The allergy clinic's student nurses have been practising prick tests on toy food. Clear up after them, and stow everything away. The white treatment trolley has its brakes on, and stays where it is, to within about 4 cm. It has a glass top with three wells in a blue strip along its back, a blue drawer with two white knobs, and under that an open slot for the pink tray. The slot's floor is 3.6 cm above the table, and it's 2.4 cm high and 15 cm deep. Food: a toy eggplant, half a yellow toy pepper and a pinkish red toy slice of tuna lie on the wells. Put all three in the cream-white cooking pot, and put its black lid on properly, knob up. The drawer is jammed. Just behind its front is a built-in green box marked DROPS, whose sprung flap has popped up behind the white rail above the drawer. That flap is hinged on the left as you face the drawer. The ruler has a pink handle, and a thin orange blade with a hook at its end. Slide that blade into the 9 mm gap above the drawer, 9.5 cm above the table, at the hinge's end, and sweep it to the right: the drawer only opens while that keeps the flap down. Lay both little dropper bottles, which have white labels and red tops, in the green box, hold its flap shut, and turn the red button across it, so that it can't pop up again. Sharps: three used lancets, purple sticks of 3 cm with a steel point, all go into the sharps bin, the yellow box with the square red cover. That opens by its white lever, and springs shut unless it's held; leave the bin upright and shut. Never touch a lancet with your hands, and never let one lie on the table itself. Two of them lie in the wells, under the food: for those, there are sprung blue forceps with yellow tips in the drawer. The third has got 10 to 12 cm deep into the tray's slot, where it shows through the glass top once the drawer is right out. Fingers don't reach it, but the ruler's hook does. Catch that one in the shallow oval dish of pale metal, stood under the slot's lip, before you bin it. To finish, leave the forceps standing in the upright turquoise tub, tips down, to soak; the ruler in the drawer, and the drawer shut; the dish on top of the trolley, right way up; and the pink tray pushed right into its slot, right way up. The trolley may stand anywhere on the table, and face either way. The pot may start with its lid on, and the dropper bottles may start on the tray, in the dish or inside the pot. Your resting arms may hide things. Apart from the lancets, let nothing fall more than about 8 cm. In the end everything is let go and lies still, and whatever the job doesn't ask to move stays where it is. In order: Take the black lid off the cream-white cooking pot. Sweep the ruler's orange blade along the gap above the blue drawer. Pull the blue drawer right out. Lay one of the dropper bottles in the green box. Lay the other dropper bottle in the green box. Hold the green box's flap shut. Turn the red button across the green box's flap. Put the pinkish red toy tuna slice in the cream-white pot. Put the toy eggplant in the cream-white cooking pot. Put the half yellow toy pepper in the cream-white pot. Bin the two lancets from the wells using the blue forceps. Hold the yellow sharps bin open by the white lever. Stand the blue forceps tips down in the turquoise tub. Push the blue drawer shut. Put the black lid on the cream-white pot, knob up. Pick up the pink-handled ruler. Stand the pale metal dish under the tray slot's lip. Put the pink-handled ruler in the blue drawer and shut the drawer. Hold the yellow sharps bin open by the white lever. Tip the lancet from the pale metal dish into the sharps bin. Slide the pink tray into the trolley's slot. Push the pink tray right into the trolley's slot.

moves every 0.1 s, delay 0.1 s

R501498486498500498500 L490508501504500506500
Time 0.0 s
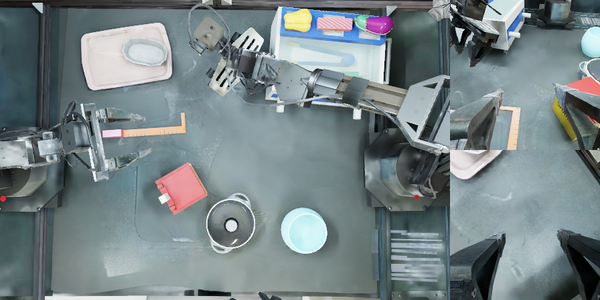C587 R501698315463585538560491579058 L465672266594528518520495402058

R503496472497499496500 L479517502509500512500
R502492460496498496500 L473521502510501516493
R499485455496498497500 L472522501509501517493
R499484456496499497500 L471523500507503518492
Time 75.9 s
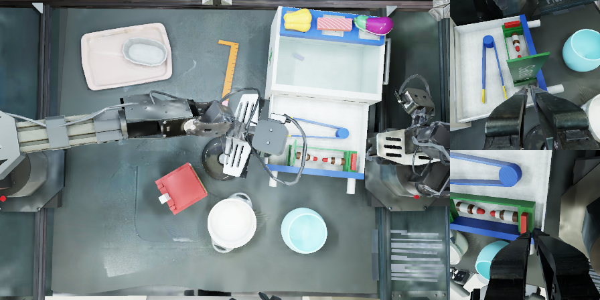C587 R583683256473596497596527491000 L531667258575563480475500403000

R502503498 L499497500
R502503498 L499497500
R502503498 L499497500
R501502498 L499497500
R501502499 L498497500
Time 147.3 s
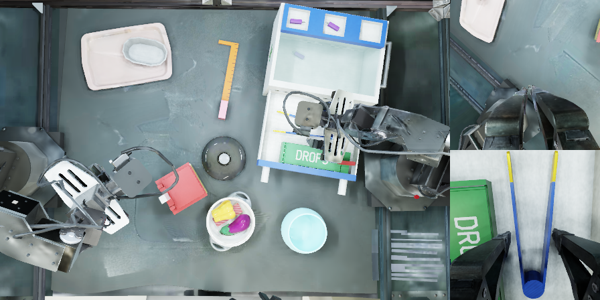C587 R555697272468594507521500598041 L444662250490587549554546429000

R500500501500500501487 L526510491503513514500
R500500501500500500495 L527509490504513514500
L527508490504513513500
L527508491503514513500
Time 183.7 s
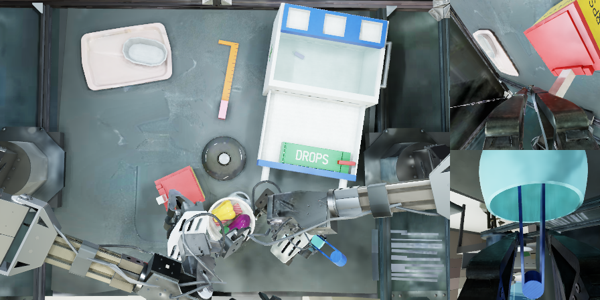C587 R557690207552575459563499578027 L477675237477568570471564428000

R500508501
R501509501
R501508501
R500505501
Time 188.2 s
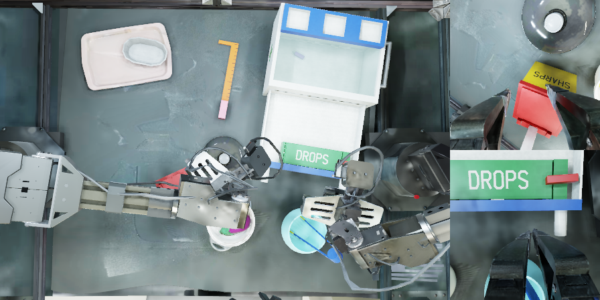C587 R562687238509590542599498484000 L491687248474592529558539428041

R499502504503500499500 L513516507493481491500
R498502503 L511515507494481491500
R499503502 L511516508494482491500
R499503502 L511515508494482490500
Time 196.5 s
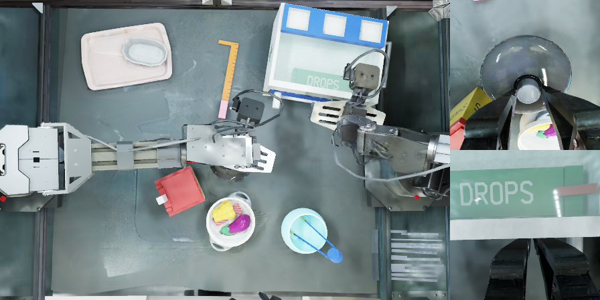C587 R569697287507589546599501483000 L510692253499600500597501475024

R500499492 L508480464
R498500480 L505488458
R487500472499499499500 L502495455
R476500468498498499500 L501499453
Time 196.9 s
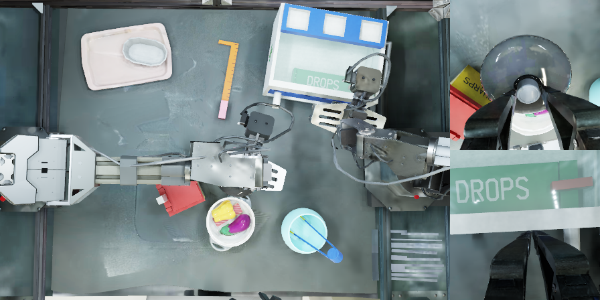C587 R569697283509588546598500482000 L512686242499600500597501475024

R466499474496499501514 L500499454
R460498479496499502507 L500500454
R457498484496500502508 L497503457500501501490
R456498486496500502500 L494507459
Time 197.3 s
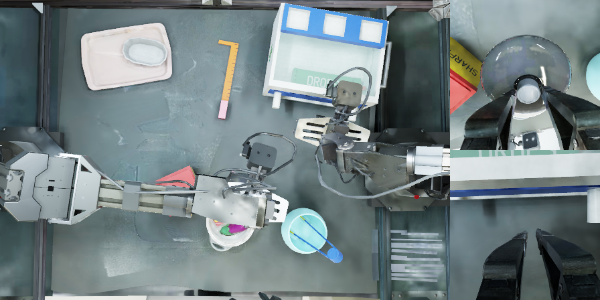C587 R558697277510590543598498482007 L512686227498600500597502474024

R455498488495499503509 L492507462
R454497490495499503507 L490505465
R454497493496499503510 L487511467
R454497494496499502507 L485515469
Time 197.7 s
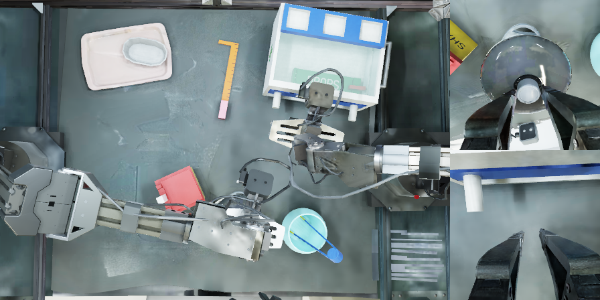C587 R546697275509592539598499481017 L510688217498600501597502474024

R455497496495500502510 L488508478
R455497498495500503507 L493501487
R455497500495500503510 L496495495
R454497501496500504508 L498494498
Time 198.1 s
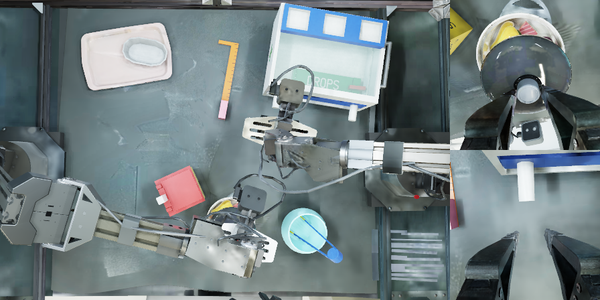C587 R532698276509593535598498481029 L508693211497600501596504473024

R456497503496500503509 L497494498
R456498505496500503505 L497494498
R469496502497500503500 L498494498
R472496502497500504500 L499496499
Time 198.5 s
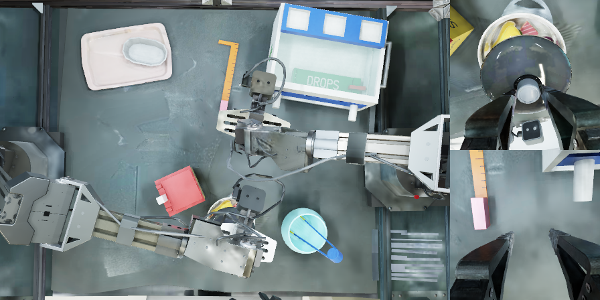C587 R519700279509595531598497480039 L507692211497600501596503474024

R471497502497499504500 L499497499
R471497504497499504500 L500498498
R479494500498499503500
R481493500498499503500
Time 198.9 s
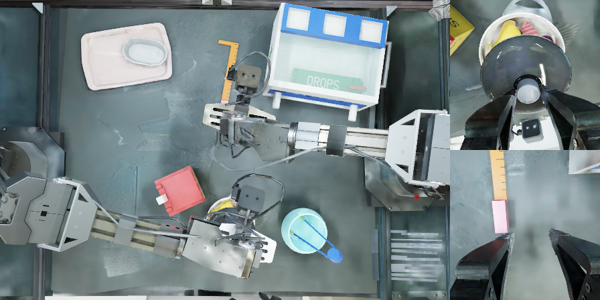C587 R513701281508596528598498480039 L507691211497600501596503474024

R481494500498499503500
R481494500498500504500
R483493499499500504500
R484493499499499504500
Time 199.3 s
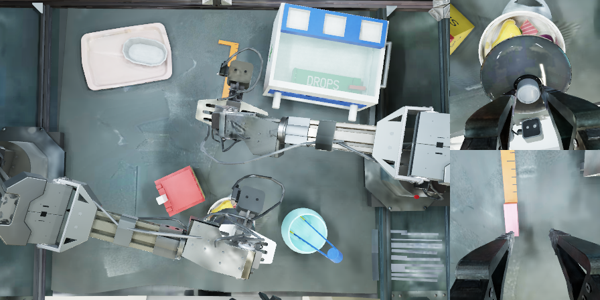C587 R509703283508596527598497480039 L507691211497600501596503474024

R484493498499499503500
R484492498498499504500
R485492498498499504500
R487491498499499504500
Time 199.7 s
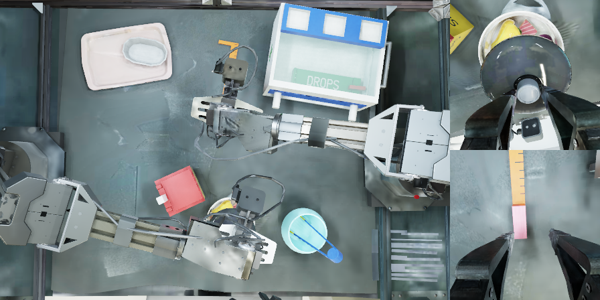C587 R507703284508596526598497480039 L507691211498600501596502474024

R490490496500499503500 L500502501
R490489495500499503500
R490489494500499504500
R491490495500499504500
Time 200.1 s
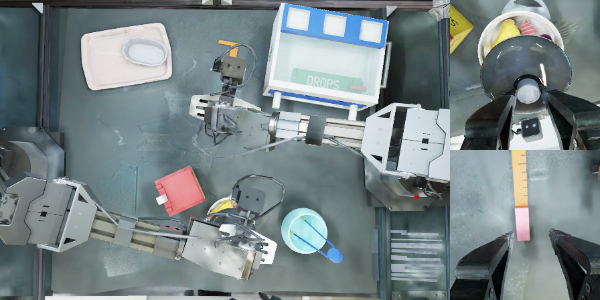C587 R506704285508596525598497479039 L507691211498600501596502474024

R491490494500499504500
R492490495500499503500
R494491495
R495492496
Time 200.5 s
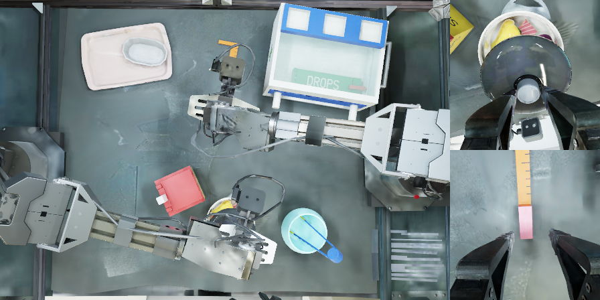C587 R504702284506597525598499480039 L507691211498600501596502474024

R497495498
R499496500
hold
hold
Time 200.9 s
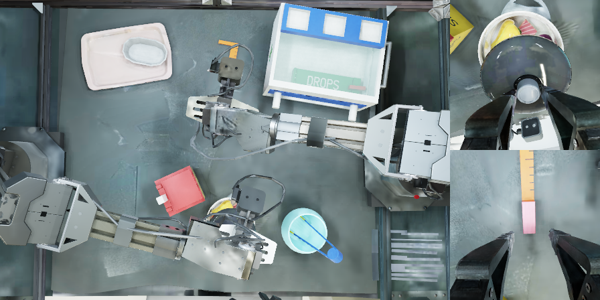C587 R504701284505597525598500480039 L507691211498600501596502474024

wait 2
R501511501 L499502506500500499490
R501518502499499499500 L500503510
R503520503 L500501511
R506525504499499497500 L501496513
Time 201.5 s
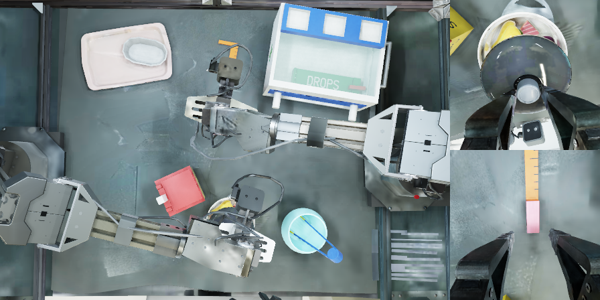C587 R502702284503597525598502481039 L507693211497600501596503473024

R507527505499499497500 L501495512
R508526506500500497500 L501495511
R509522505500500496500 L501495510
R509521505500500496500 L500495508
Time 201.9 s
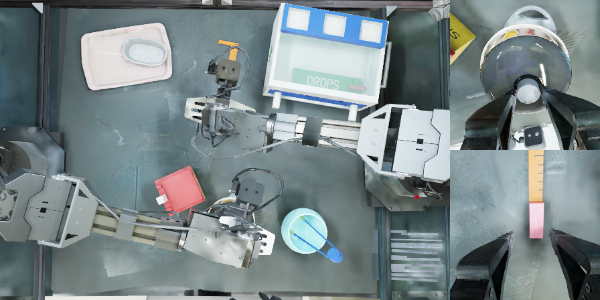C587 R502706284502597525598502482039 L507694214497600501596503473024

R509521506500501496500 L500496505
R508521506500501497500 L500496504
R509521506499501497500 L500498504
R509519506499501497500 L500497504
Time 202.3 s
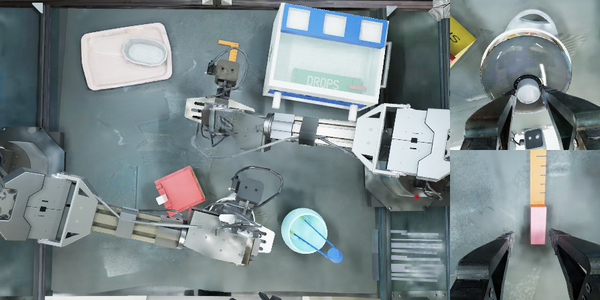C587 R501709285502597526599503483039 L507696215497600501596503474024

R509517505499501497500 L500496504
R509514503500501497500 L500495504
R509513502500501496500 L501493504
R509513502499501496500 L501492504
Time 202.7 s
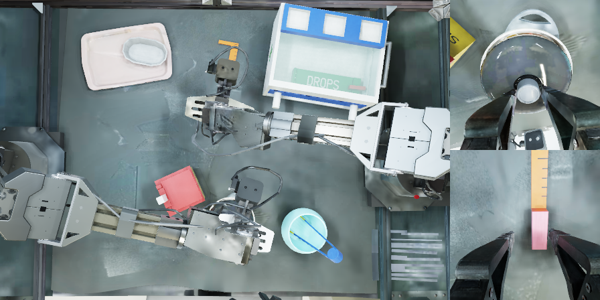C587 R501710286502597526598503483039 L507696215497600501596503473024

R508512502499501497500 L501493504
R507509501 L500495503
R505506501 L500496502
R503504500
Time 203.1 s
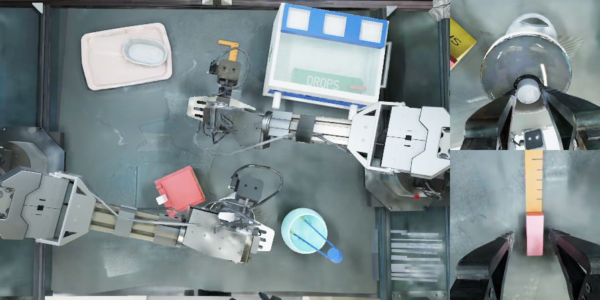C587 R503713286504597525598500482039 L507695216498600501596502474024

hold
hold
hold
hold
R500499501500500500461 L500500500
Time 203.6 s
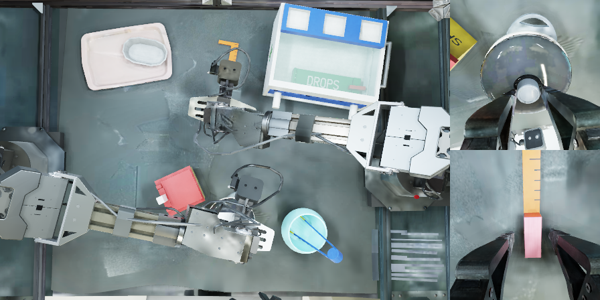C587 R504713286505597525598500482039 L507695216499600501596501474024

R501500500500500500461 L501501502
R500499500500500500475
R500499500500500500483
R500499500500500500483
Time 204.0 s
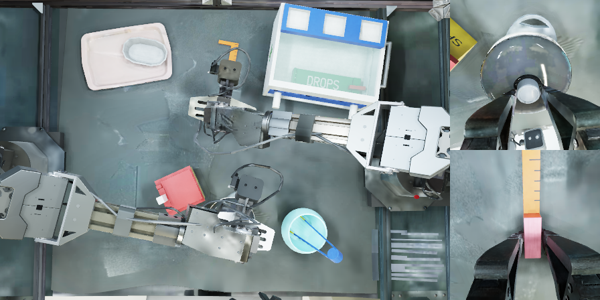C587 R504714286505597525598500482018 L507695216499600501596501474024

R499499500500500500483
R499484500
R498470500501500502490
R495468500501500503490
R497462495500499504490
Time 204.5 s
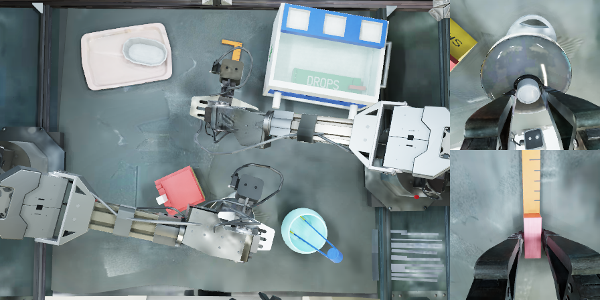C587 R505709286506597525598498481018 L507695216499600501596501474024

R503459491499499503490
R506454488499498503490
R510456486
R511457483499498502490
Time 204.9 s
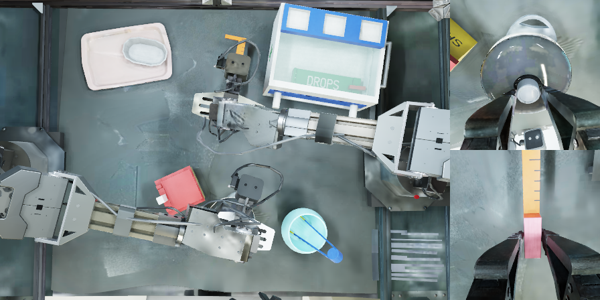C587 R508697284505597523598500480018 L507695216499600501596501474024

R511457482
R511458482498498502490
R511459482498498502490
R513461482
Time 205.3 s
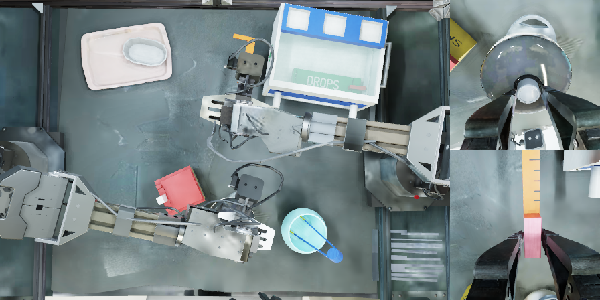C587 R513684279504598521598500481018 L507695216499600501596501474024

R515461480499498501490
R517464478
R519466477498498501490
R521470476
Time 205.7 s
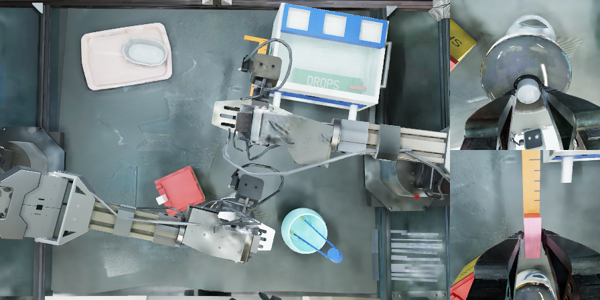C587 R518673274503598520598500482018 L507694216499600501596501474024

R522473474498499501490
R523477472
R525480471498499501490
R526485470
